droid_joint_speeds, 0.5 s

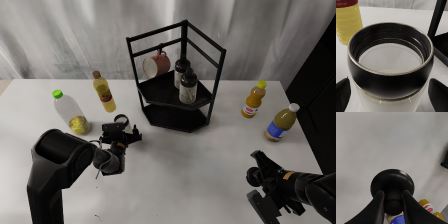R joints 25 50 -41 -3 58 -105, 192 -229 189, 43 11 -90, 70 59 40, 22. L joints -23 120 -38 -30 -56 5, 435 227 44, 91 10 -40, 10 -99 0, 91. Camera 2 1 717, 62 5 -79, 5 -100 -3

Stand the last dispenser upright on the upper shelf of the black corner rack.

[0.00, 0.00, 0.00, 0.00, 0.00, 0.00, 0.82, 0.00, 0.00, 0.00, 0.00, 0.02, -0.01, 0.65]
